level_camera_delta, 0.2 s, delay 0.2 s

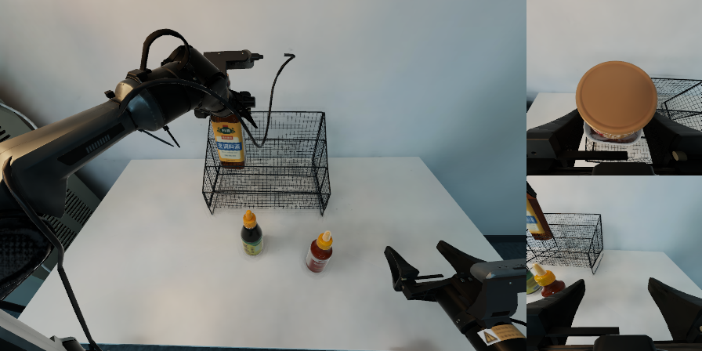R 291 390 167, -8 27 96, 100 -1 9, 100. L -95 246 465, -1 63 78, 100 0 0, 72. Camera 555, -2 72 69, 100 2 0

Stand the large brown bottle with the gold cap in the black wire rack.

L496569503500498499460
